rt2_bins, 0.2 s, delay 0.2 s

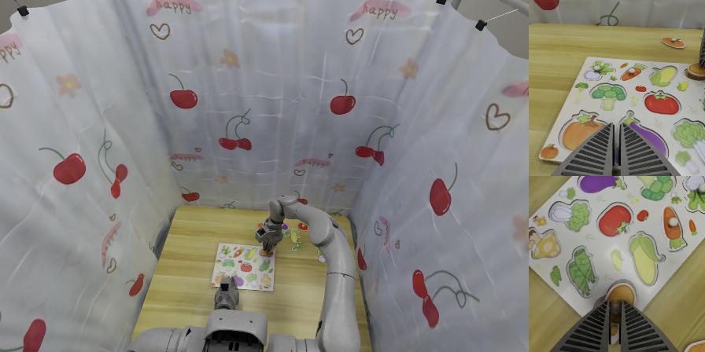R 514 -40 35, -15 15 -98, 74 67 -1, 12. L 356 124 23, 75 8 -65, 10 -100 0, 7. Camera -91 -65 1277, 67 4 -74, 7 -100 0

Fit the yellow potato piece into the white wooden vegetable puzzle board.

0 128 128 128 128 128 128 255 128 128 128 128 128 128 255
